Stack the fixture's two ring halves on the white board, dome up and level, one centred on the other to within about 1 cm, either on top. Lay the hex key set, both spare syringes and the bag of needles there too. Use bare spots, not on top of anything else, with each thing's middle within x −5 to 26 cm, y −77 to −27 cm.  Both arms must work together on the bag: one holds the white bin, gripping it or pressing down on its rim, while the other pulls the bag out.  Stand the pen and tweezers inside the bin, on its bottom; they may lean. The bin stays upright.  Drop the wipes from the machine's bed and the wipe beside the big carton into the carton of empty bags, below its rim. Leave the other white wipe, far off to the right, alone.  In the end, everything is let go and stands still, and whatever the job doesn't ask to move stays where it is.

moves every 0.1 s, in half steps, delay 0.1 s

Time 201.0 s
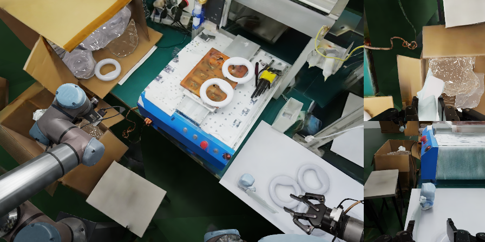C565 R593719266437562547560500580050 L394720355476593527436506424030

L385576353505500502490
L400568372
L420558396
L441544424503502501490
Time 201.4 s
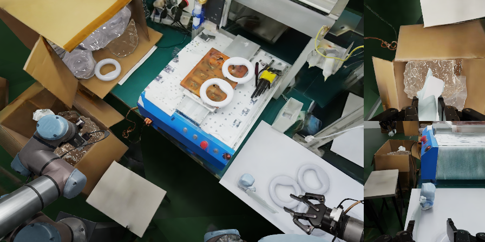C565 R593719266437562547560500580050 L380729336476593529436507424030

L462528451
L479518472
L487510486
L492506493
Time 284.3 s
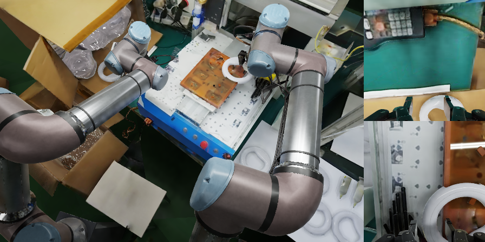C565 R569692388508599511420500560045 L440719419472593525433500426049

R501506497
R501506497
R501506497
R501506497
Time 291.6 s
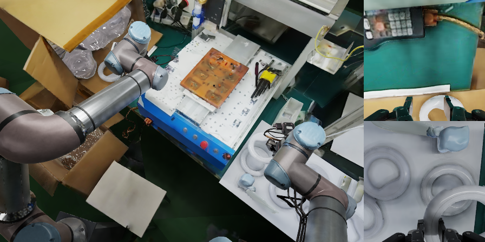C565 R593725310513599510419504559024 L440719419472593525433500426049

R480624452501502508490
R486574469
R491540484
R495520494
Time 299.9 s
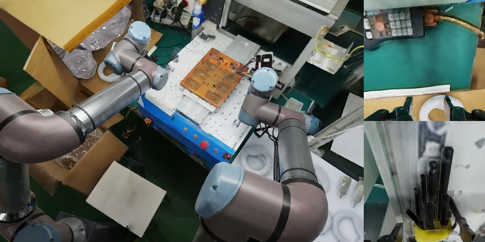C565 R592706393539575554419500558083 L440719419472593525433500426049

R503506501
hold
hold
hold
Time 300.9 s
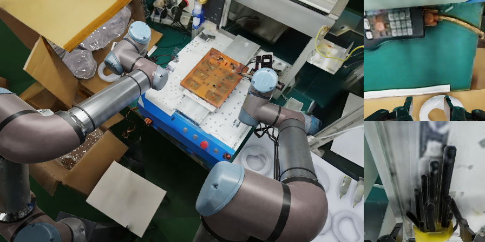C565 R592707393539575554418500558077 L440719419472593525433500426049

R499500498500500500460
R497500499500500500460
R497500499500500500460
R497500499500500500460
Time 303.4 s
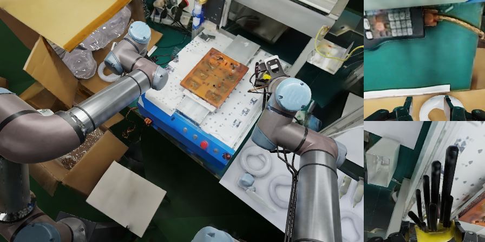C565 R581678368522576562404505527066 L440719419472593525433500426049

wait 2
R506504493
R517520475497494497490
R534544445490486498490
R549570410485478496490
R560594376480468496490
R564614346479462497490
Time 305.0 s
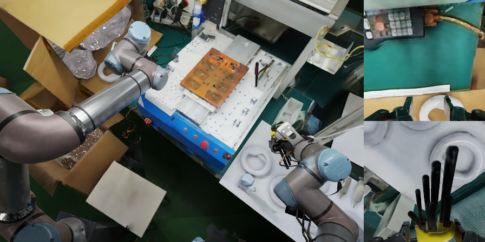C565 R594708324502584554401509489066 L440719419472593525433500426049

R495520465503492501490
R497510484
R499506492
hold
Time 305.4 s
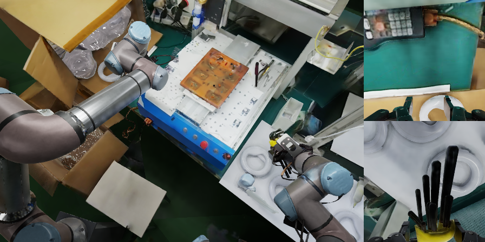C565 R593712317498583555402509482066 L440719419472593525433500426049

hold
hold
R504508505500496500490
R515528518500486504490
R529560535501474508490
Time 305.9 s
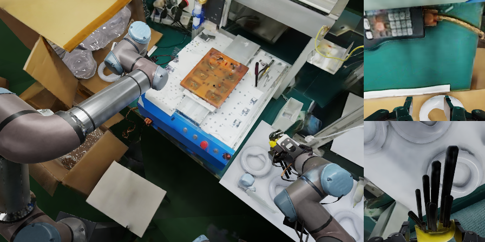C565 R593713317497583555402509482066 L440719419472593525433500426049

R546596554504460514490
R559628563508452518490
R566652567514446520490
R564662563516448521490
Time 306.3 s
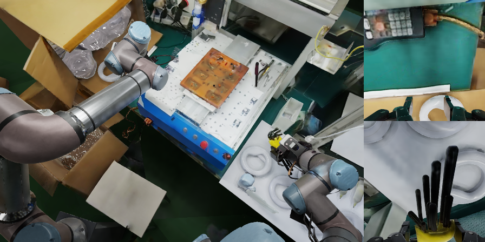C565 R597723322485582555405505468066 L440719419472593525433500426049

R557654553519454518490
R544624539516466515490
R529586526511478510490
R518552516507488506490
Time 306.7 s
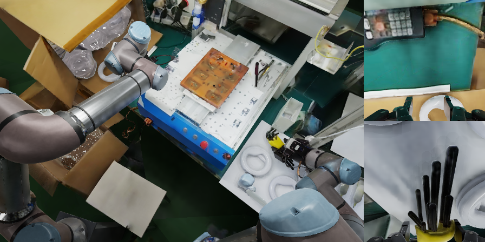C565 R604741329468576556413500450066 L440719419472593525433500426049

R509528509503494503490
R504514505
R502508504
R501504502
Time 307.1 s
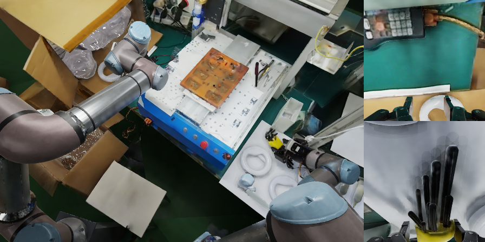C565 R606745330465575556415500447066 L440719419472593525433500426049

hold
hold
hold
hold
R503498501500500500518
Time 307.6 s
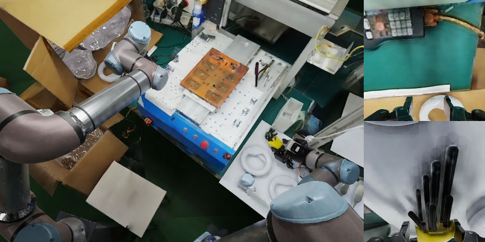C565 R606746330465575556415500447066 L440719419472593525433500426049

R503496501500500500518
R502496499501500502518
R502496499501500502518
R505454491500502500517
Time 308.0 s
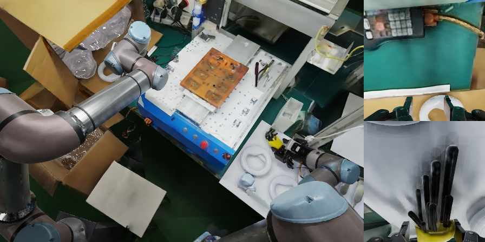C565 R606745330464574557415500447074 L440719419472593525433500426049

R507414486500504500500
R490386507504520498500
R469370529505534498500
R448370554510548498460
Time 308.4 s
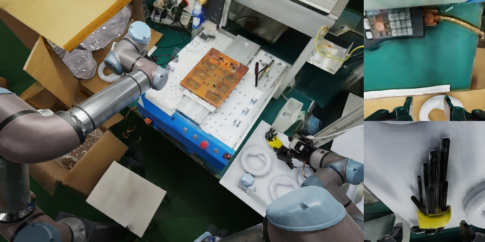C565 R606737330466574558414500449083 L440719419472593525433500426049

R429370572510554498460
R423370581513560499460
R418372586513562499490
R417372588514562498460
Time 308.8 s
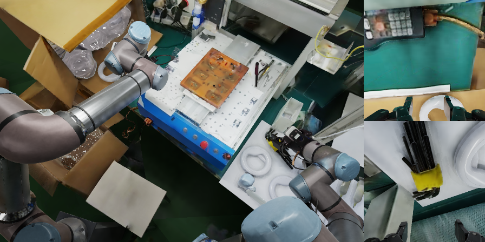C565 R600722338481572566405503469064 L440719419472593525433500426049

R415372589514564498468
R436400567511548499482
R455430545508534499482
R474460525504520500491
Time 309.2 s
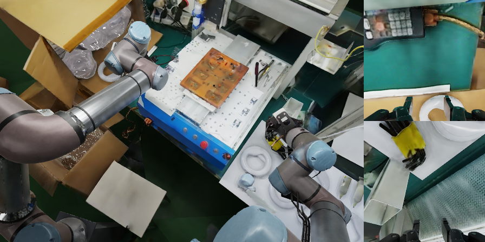C565 R590708348499569572400505493031 L440719419472593525433500426049

R486478513502510499500
R494488505
R496494502
R498496501
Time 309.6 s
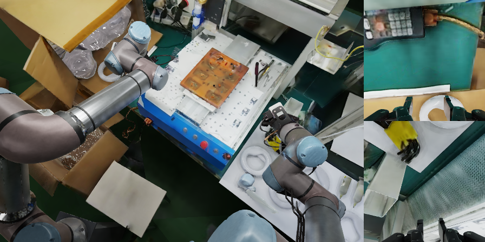C565 R588704350503568573400505499025 L440719419472593525433500426049

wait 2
R499496522500502500500
R498492578501510502500
R487488651502520505500
R468486715504528509500
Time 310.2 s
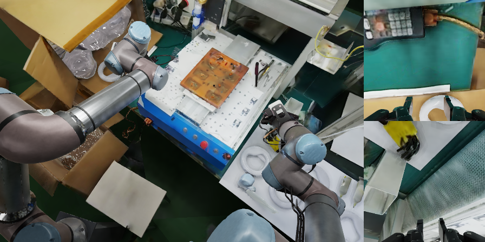C565 R588703354504568573400505501025 L440719419472593525433500426049

R446484744507532510500
R451490696506526508500
R449492657507520506500
R463496598504514505500
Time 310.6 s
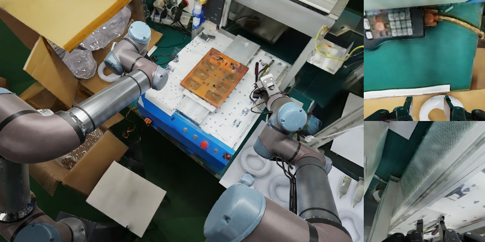C565 R584702379510567574401502512025 L440719419472593525433500426049

R476500559503508503500
R485502531
R493502514
R496502506
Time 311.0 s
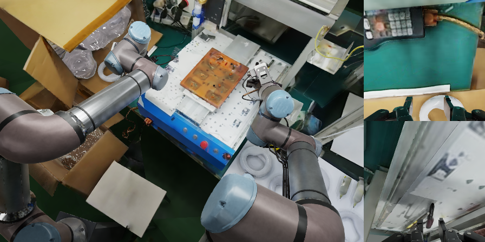C565 R581701388513566574401500517025 L440719419472593525433500426049

hold
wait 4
R498514496
R498538490500504500500
R496550486500506500500
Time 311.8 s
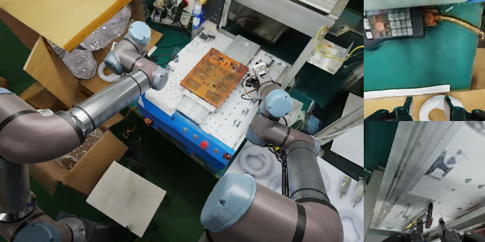C565 R580702389513565575401500517025 L440719419472593525433500426049

R496546486
R496534491
R497520493
R498510496
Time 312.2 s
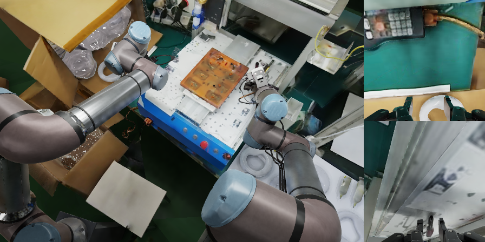C565 R580706388514565574402500519025 L440719419472593525433500426049

R498506496
R499504498
R499504498
R499504498
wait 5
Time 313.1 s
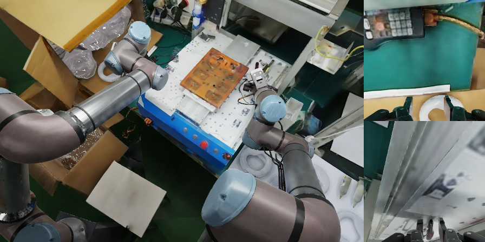C565 R580708387515565574402500520025 L440719419472593525433500426049

hold
hold
hold
hold
hold
hold
hold
R501500502
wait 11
R500500500500500500475
R500500500500500500475
R500500500500500500475
hold
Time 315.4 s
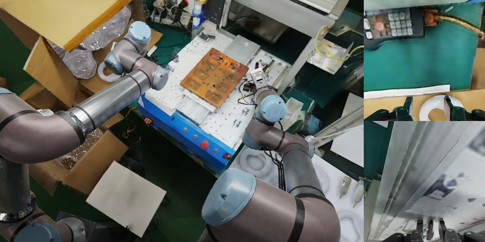C565 R580708388515565574402500520025 L440719419472593525433500426049

R500500500500500500486
hold
hold
hold
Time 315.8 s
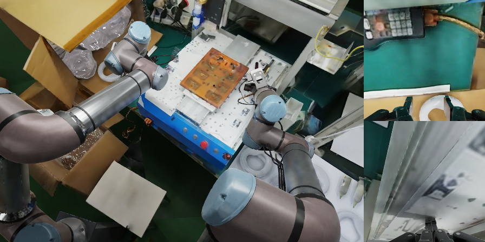C565 R580708388515565574402500520002 L440719419472593525433500426049

hold
hold
hold
hold
hold
hold
hold
R500502500
R500500500
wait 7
R500470476
R497440451
R514420434485494491499
R530412425473488484499
R547412424461482476499
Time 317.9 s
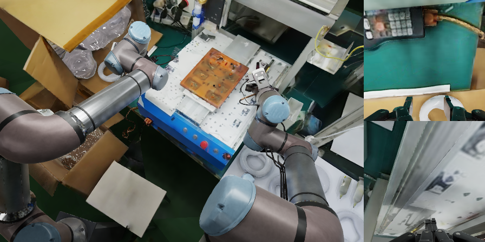C565 R580703383515567573402501519002 L440719419472593525433500426049

R560414424454478471499
R570412426450474468499
R574414427448474467499
R576414426448474467499
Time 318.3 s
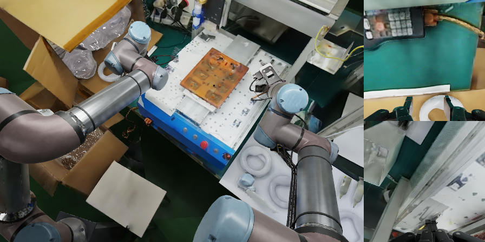C565 R587693375517577561401515509002 L440719419472593525433500426049

R577414428447474465499
R558432443460480474499
R539452460472486482499
R522470477484492490499
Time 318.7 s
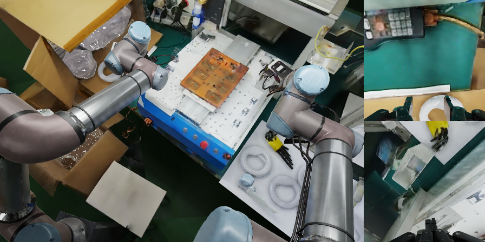C565 R595684367522586546404528494002 L440719419472593525433500426049

R512484488491496495499
R506490495
R503492497
R504494498
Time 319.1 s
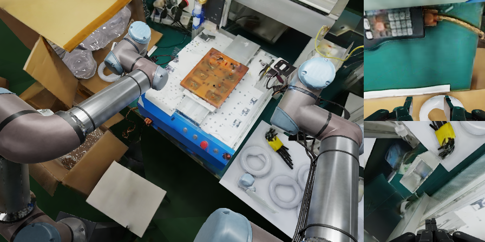C565 R597681365524588542405530490002 L440719419472593525433500426049

R502496499
R502496499
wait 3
R505502498496498495499
R519512489482490484499
R537526479460478470499
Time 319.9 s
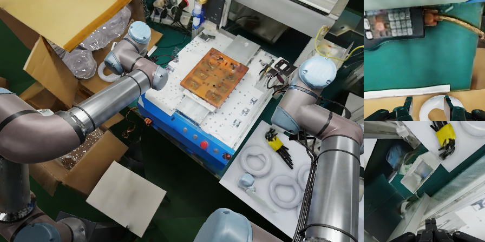C565 R598681364524588541405531490002 L440719419472593525433500426049

R553538467436464457499
R569540453412450446499
R576530445393438439499
R578512445381432438499
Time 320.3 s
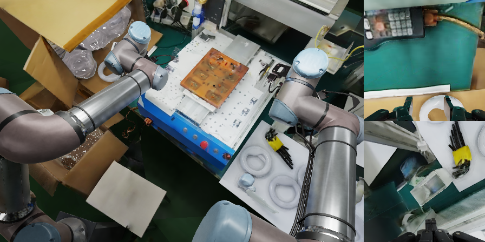C565 R604684361535590525414541470002 L440719419472593525433500426049

R572494450379430443499
R559480460391438453499
R543478474414450465499
R526482486442468478499
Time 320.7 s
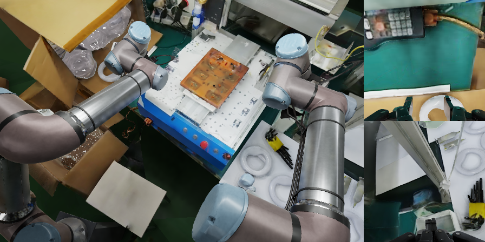C565 R613685354554584494438535430002 L440719419472593525433500426049

R515490493466480487499
R505496498481490493499
R502502499490494498499
hold
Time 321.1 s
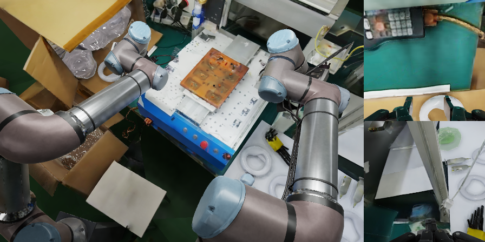C565 R615682353561578485448525418002 L440719419472593525433500426049

R498504501
R498504501
R498504501
R499504503
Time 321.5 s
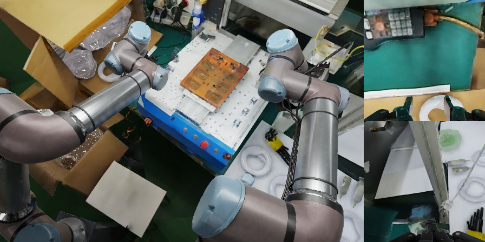C565 R615682352561577485449524417002 L440719419472593525433500426049

R507544516494500507499
R524634544481498522499
R540726563469498538499
R536706556472498535499
R532704547473500537499
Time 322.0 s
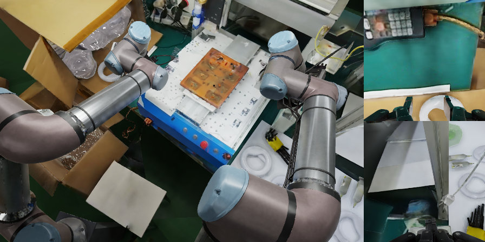C565 R618695357556581480448515416002 L440719419472593525433500426049

R522642529483500525499
R512592517488500517499
R506554508493500510499
R502528504
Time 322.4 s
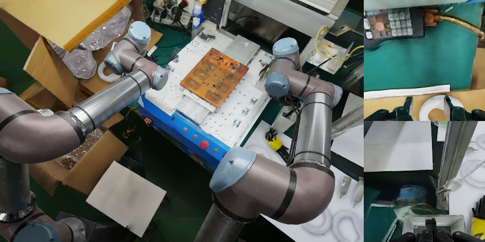C565 R621713361546584473448501415002 L440719419472593525433500426049

R501516502
R501510502
R500506500
R500504500
